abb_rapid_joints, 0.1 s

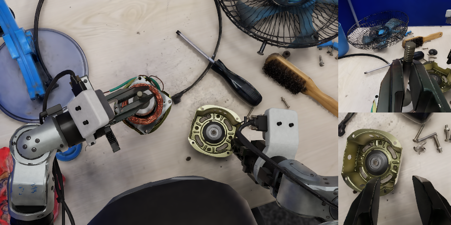R joints 17 -43 6 -56 99 31 -60, 151 -142 56, 52 12 -84, -30 -90 -32, 34. L joints -24 29 -4 -28 -18 32 -60, 253 6 166, 23 -96 -17, -97 -21 -12, 8. Camera 113 5 709, 19 -5 -98, -25 -97 0
T_ROB_R: MoveAbsJ [17.1,-42.6,5.7,-55.8,99.0,30.6,-60.2], vmax, fine, tool0;
T_ROB_R: g_MoveTo 33.5;
T_ROB_L: MoveAbsJ [-24.3,29.0,-3.8,-28.0,-18.2,31.9,-60.5], vmax, fine, tool0;
T_ROB_L: g_MoveTo 7.7;

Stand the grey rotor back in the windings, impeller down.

T_ROB_R: g_MoveTo 32.9;
T_ROB_L: MoveAbsJ [-23.4,28.6,-4.8,-25.9,-17.2,29.1,-61.1], vmax, fine, tool0;
T_ROB_L: g_MoveTo 0.0;
